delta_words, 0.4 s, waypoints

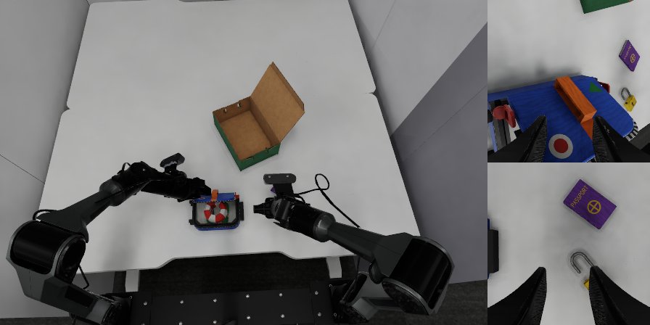R 93 829 270, -1 93 37, 100 0 3, 31. L -125 832 311, 61 78 12, 79 -61 -2, 36. Camera 939, 0 90 44, 100 1 0

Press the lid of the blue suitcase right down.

R right 0 tipnear 1 close 1 L down 45 near 35 tipnear 5 cw 2 tipright 6 close 11
